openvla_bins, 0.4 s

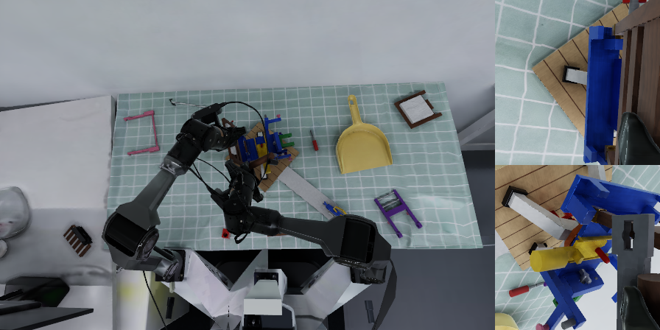R -1 10 898, 11 -48 87, -61 -72 -32, 19. L -50 -74 921, 28 -1 96, 91 -30 -27, 15. Camera 1062, -6 -30 -95

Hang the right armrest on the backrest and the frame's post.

129 126 129 128 128 128 0 128 128 128 128 128 128 0
